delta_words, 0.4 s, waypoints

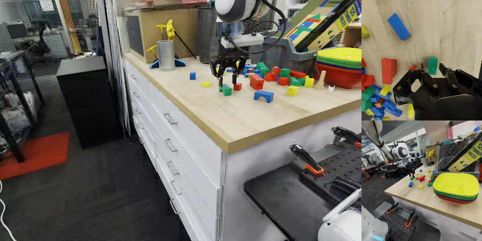R 167 261 764, 2 100 -2, -97 1 -25, 53. Camera 306, -3 48 88, 100 6 0

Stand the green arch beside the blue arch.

R left 7 down 21 away 5 tipaway 1 cw 1 tipleft 1 open 1
